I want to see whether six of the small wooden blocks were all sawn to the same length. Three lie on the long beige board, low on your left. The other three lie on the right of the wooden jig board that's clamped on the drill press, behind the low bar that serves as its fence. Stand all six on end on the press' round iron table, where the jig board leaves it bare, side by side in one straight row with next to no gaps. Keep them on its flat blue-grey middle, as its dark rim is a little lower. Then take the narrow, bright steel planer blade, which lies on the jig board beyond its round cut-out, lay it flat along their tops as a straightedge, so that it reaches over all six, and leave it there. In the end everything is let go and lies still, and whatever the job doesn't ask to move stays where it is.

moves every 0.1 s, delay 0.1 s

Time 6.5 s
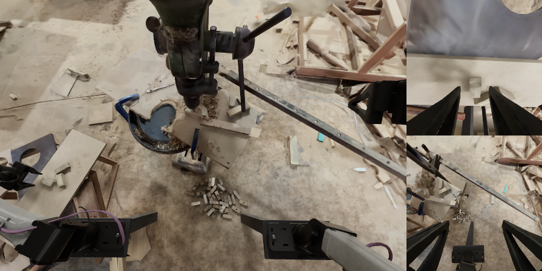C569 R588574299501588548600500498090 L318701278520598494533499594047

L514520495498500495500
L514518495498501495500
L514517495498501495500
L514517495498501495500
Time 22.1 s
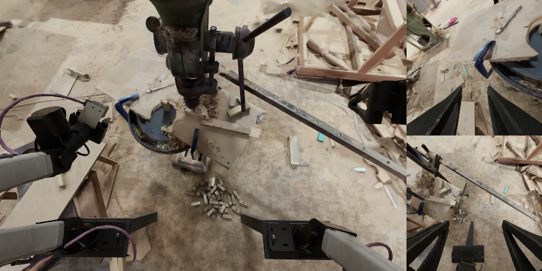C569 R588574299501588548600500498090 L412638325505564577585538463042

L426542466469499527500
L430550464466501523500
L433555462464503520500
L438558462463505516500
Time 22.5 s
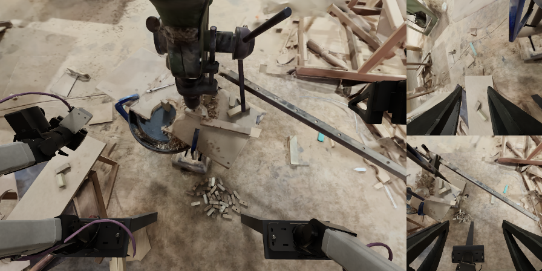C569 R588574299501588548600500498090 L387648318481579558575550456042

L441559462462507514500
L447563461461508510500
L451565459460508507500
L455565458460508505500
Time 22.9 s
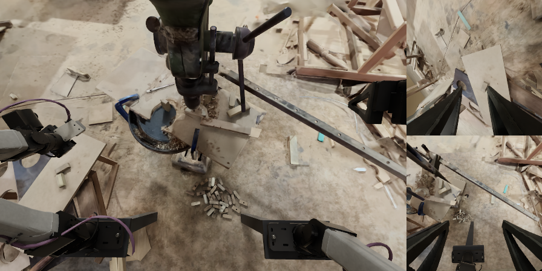C569 R588574299501588548600500498090 L366665311470590531566543438042

L458563456460508503500
L465556457463507502500
L471551458465506501500
L480542461469505499500
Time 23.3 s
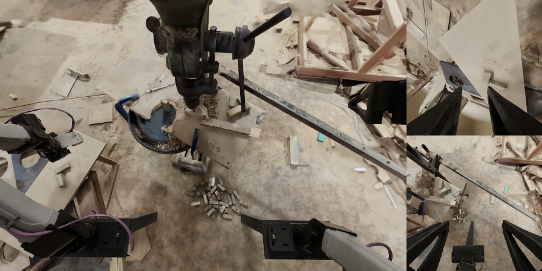C569 R588574299501588548600500498090 L350683305464593504559526424042

L485536463473504498500
L493526466478502497500
L500521469482501496500
L506516473485501495500
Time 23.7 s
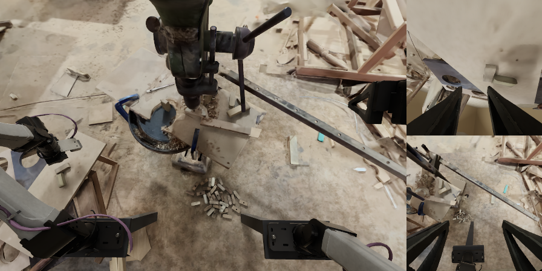C569 R588574299501588548600500498090 L342691301459591490555515418042

L509514476488500495500
L510512478489500495500
L511512478490499494500
L511512479491499494500
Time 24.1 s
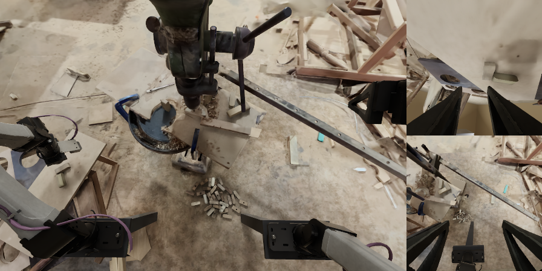C569 R588574299501588548600500498090 L341692300458590487554513417042

L512513479491499494500
L511511481492499495500
L508507486494500496500
L504502493497500498500
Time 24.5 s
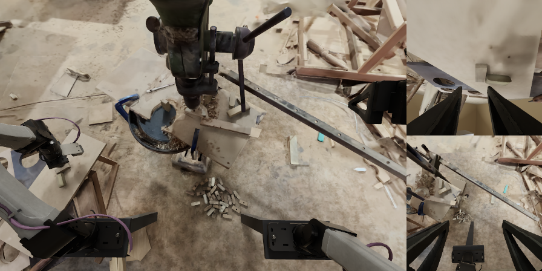C569 R588574299501588548600500498090 L343695296462590481555506417042

L501500498
hold
hold
hold
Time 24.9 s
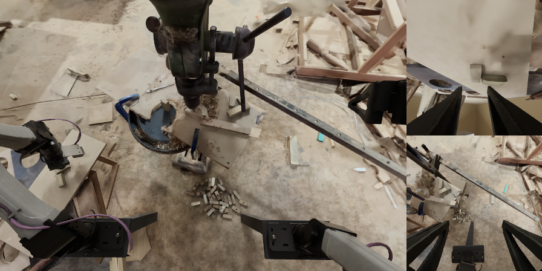C569 R588574299501588548600500498090 L344695294463590479555503417042

L500504501
L500509501500500499500
L499516500
L498519500499499499500
L499516499
L498512501
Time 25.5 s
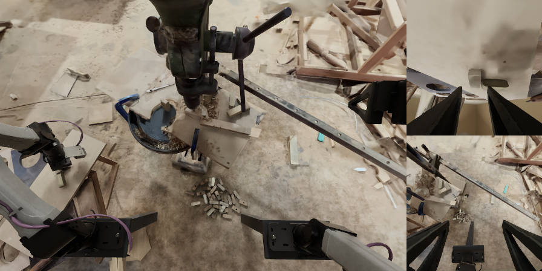C569 R588574299501588548600500498090 L344700294464591477555501417042

L498509500
L497509501500499500500
L496510500
L497508500
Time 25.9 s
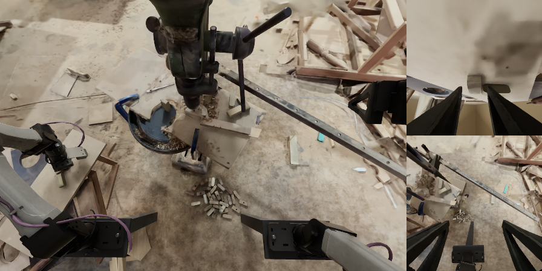C569 R588574299501588548600500498090 L343703294465591477556500417042

L499507499
L499508499
L499507500500499500500
L499505500
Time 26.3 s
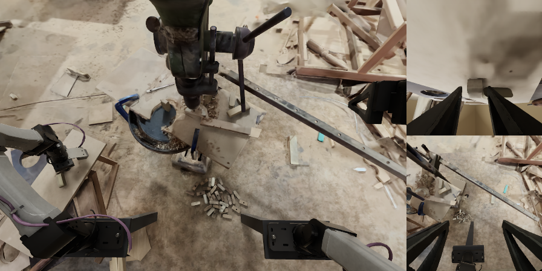C569 R588574299501588548600500498090 L343705294465591476556500417042

L499502500
hold
hold
L499501500500499500471
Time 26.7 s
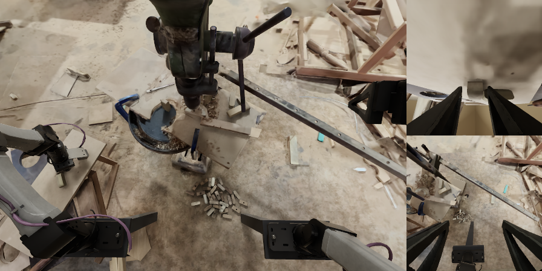C569 R588574299501588548600500498090 L343706294465591476556500417042

L499501500500500500471
L500501500500500500485
L502502499500500499492
L502501499500500499492
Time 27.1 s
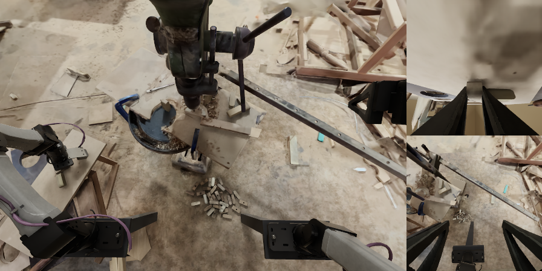C569 R588574299501588548600500498090 L342706294465591476556500417022

L502501499500500499492
L502501499
L502501499
L499497502501500500490
L496492506502500501490
L494478510504500503490
L493464515506501505490
L497447518508502506490
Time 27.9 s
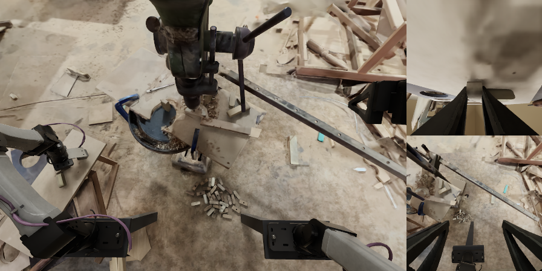C569 R588574299501588548600500498090 L343705293465591476556499417022

L497433525511503507490
L510424532519501506490
L526423537525500503490
L542425539529498499490
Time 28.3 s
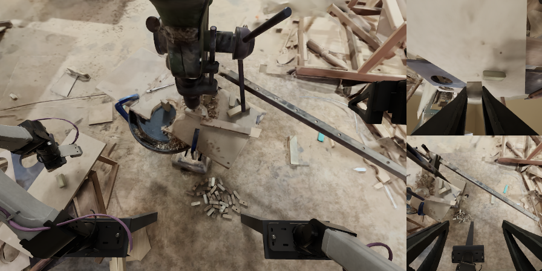C569 R588574299501588548600500498090 L346689294463591483556507417022

L547426542533496498490
L549426543535494497490
L551426541536494496490
L553428540535494494490
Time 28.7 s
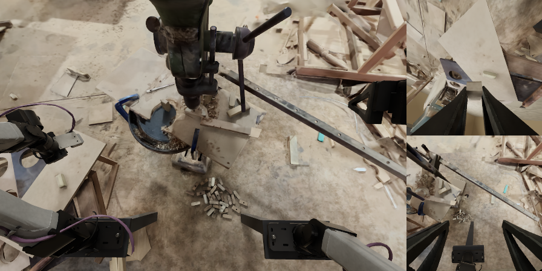C569 R588574299501588548600500498090 L361667302465593506558527423022

L557430536534494491490
L563434533533494488490
L568438529532495485490
L573444525530495482490
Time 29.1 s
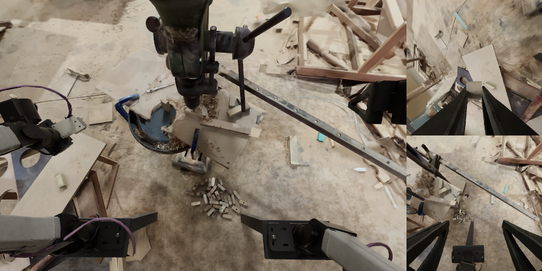C569 R588574299501588548600500498090 L379647310470590533562544436022

L576448521528496480490
L580453518526497477490
L582456516525498474490
L584460514523499472490
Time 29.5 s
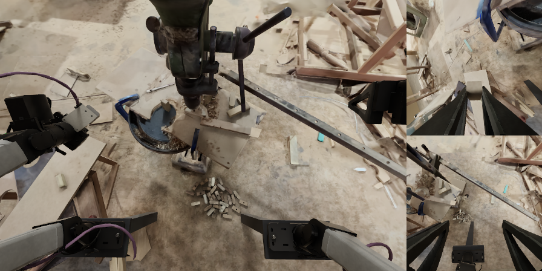C569 R588574299501588548600500498090 L403634315485583554570547447022

L585461513523499471490
L585462515523500470490
L584460518525500469490
L577463522524499469490
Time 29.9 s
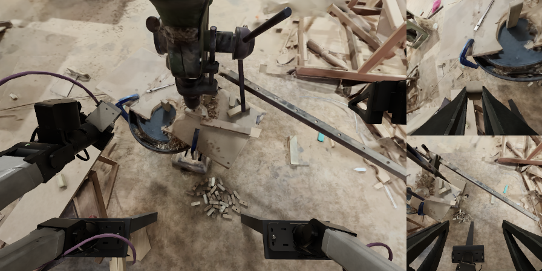C569 R588574299501588548600500498090 L430628315507576565578536450022

L571465525524499468490
L558473530522499470490
L549482532520501471490
L538488534518502473490
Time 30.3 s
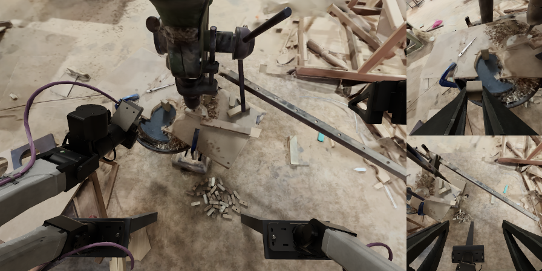C569 R588574299501588548600500498090 L450629318525565572585522452022

L534490535518505474490
L531488535519506476490
L528486534519507477490
L521478529518505481490
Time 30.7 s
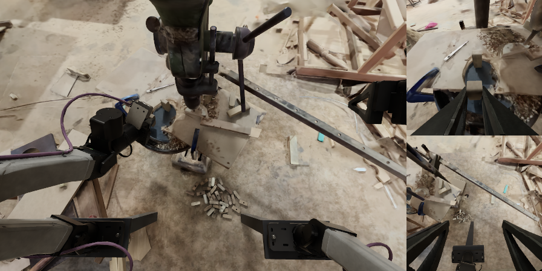C569 R588574299501588548600500498090 L457639324536558573587507451022

L518470526518505484490
L515468519515504488490
L512468516513503491490
L510468514512502493490
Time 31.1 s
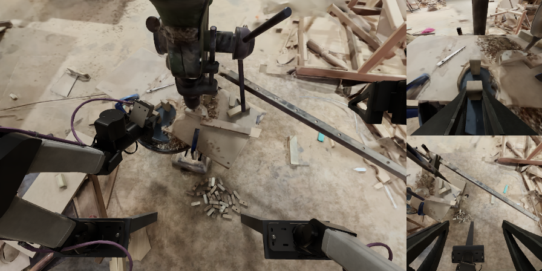C569 R588574299501588548600500498090 L460641328544550575586501449022

L508470513512502494490
L507472512511502495490
L507473511510501495490
L506476510509501496490
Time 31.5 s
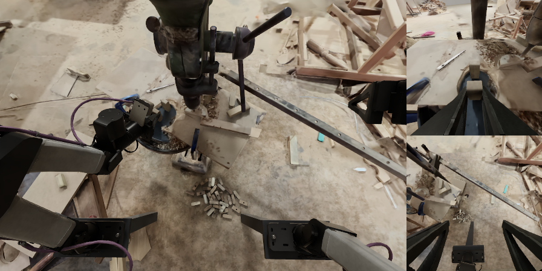C569 R588574299501588548600500498090 L461639329546546576586500448022

L505481507507501497490
L503486504505501498490
L502491502503500499490
L501494501
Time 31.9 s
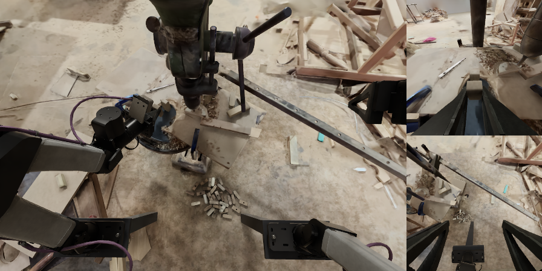C569 R588574299501588548600500498090 L462635331548540578585501448022

L501495500
L500497500
hold
L499502499
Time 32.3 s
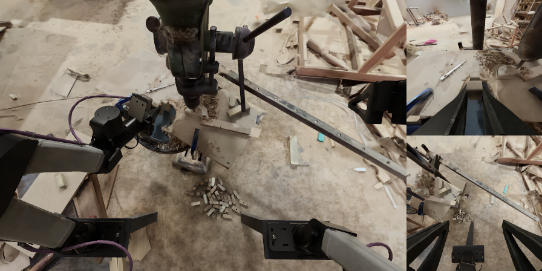C569 R588574299501588548600500498090 L462633332548538579585501448022

L499503499
L499503499
L499503500
L499503499
L499503499
L499503499
L499503499
L500502500
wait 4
L502503502500501500490
L503506505
L505509508500502499490
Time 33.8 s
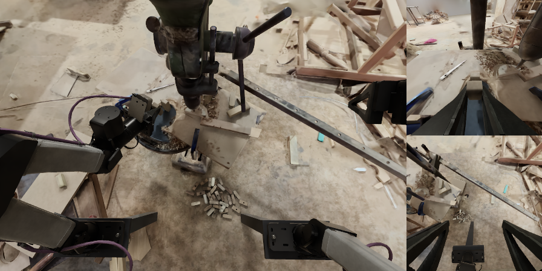C569 R588574299501588548600500498090 L462633332548539579585501448022

L507513509
L507512508
L507509507501503499490
L506506506
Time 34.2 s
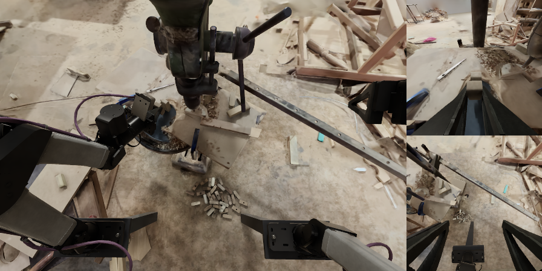C569 R588574299501588548600500498090 L463637334547540578585501448022

L506506505500503499490
L506507503
L506508502
L505511500498502500490
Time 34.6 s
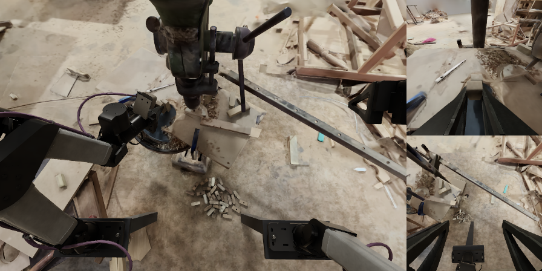C569 R588574299501588548600500498090 L464638336548540578585501447022

L504511499
L504509500
L504510500
L504509499
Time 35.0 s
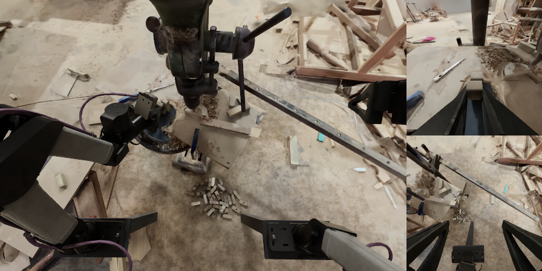C569 R588574299501588548600500498090 L464640336548541578585500447022

L504505499
L504502500
L504502500
L504502500
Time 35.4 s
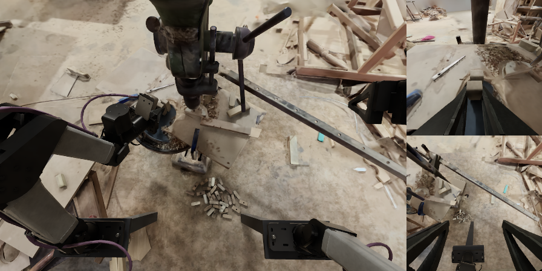C569 R588574299501588548600500498090 L464641336548542577585500447022

L504502500
L504502499
L503502499
L502502498
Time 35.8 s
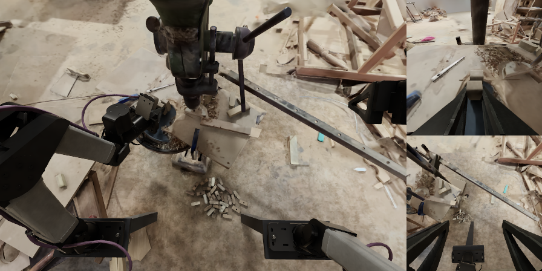C569 R588574299501588548600500498090 L464641337548541577585500447022

L501502499
L500502499
L500502499
hold
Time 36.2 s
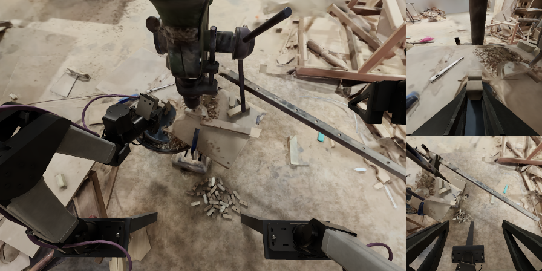C569 R588574299501588548600500498090 L465641336549540577584500446022

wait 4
L500503499
L500504499
L499504499
L499504499
L499504499
L499504499
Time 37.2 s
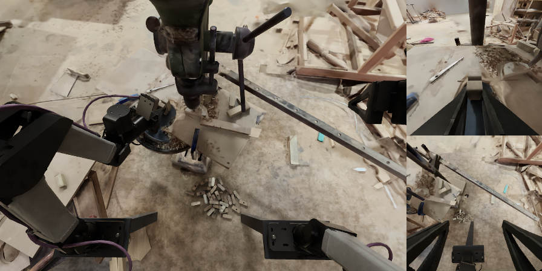C569 R588574299501588548600500498090 L465641337550540577584500446022

L499504499
L499504499
L499504499
L499504498
L499504498
L499504498
L499504498
L499504498
L499503498
L499503498
L499503498
L499503498
L499503498
L499503498
L499503498
L499503498
L499503498
L499503498
L499503498
L499503498
L499503498
L499503498498500501521
L499503498498500501521
L499500500499500501515
L503485509506500498500
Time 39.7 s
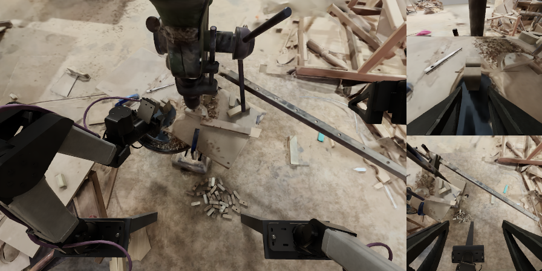C569 R588574299501588548600500498090 L464647333548548574584498446042

L504479513509500497500
L504479513509500497500
L503480512509500498500
L502484509507500498500
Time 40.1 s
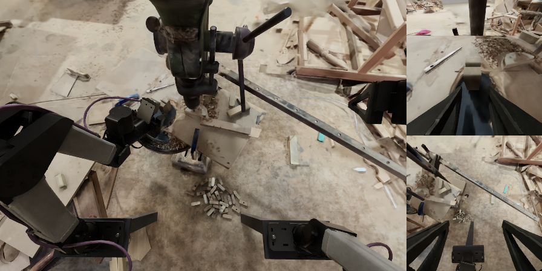C569 R588574299501588548600500498090 L464646334549546574584498446042

L502484506506500498500
L501482505505500498500
L494476494505499499500
L488469483505498499500
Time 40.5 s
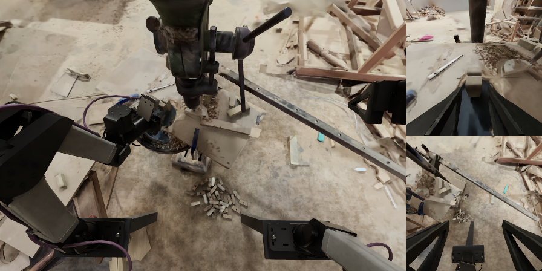C569 R588574299501588548600500498090 L465642336549541576584499446042

L471472473500496499500
L457482471494494500500
L441500476485491501500
L437515478478491501500
